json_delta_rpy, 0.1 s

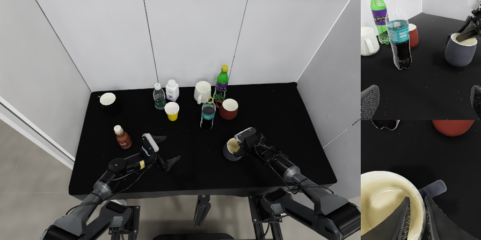R 251 -229 102, 64 17 -75, 39 -91 13, 14. L 211 85 188, 47 -81 -35, -86 -50 0, 99. Camera -145 48 965, 53 -1 -85, -7 -100 -3

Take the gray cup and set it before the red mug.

{"right": {"position": {"x": -0.1, "y": 0.3, "z": -1.4}, "rotation": {"roll": -0.3, "pitch": 0.1, "yaw": 0.1}, "grip": 0.00}, "left": {"grip": 1.00}}
